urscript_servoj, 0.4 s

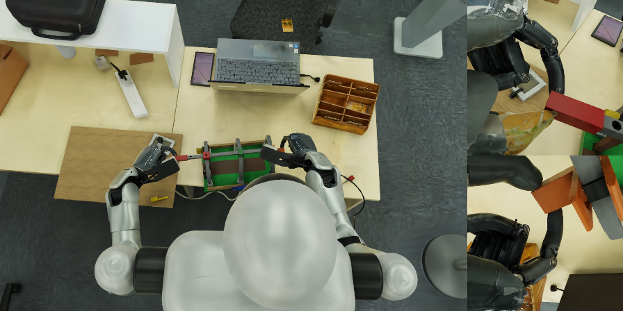R joints -22 0 17 -96 60 38 20, 407 -110 137, 7 36 -93, 99 10 11, 20, tips 29 114 123, 18 142 135, 2 107 74, -19 110 78, -39 109 74. L joints -6 9 11 -101 -40 -39 -14, 364 252 164, 9 -69 -71, -99 -13 0, 15, tips 56 -116 111, 56 -139 127, 28 -105 67, 7 -114 72, -12 -119 68. Camera -21 46 1323, 33 1 -94, 3 -100 0
servoj([-0.3765, 0.0071, 0.3038, -1.6718, 1.0425, 0.6704, 0.3468]) # right
rq_move(199) # right
set_thumb([0.029, 0.114, 0.123]) # right
set_index([0.018, 0.142, 0.135]) # right
set_middle([0.002, 0.107, 0.074]) # right
set_ring([-0.019, 0.110, 0.078]) # right
set_little([-0.039, 0.109, 0.074]) # right
servoj([-0.1067, 0.1576, 0.1971, -1.7552, -0.6976, -0.6721, -0.2402]) # left
rq_move(214) # left
set_thumb([0.056, -0.116, 0.111]) # left
set_index([0.056, -0.139, 0.127]) # left
set_middle([0.028, -0.105, 0.067]) # left
set_ring([0.007, -0.114, 0.072]) # left
set_little([-0.012, -0.119, 0.068]) # left

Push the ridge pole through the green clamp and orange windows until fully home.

rq_move(255) # right
servoj([-0.1131, 0.1384, 0.1785, -1.7601, -0.7091, -0.6664, -0.2267]) # left
rq_move(255) # left
set_thumb([0.055, -0.115, 0.112]) # left
set_index([0.056, -0.139, 0.128]) # left
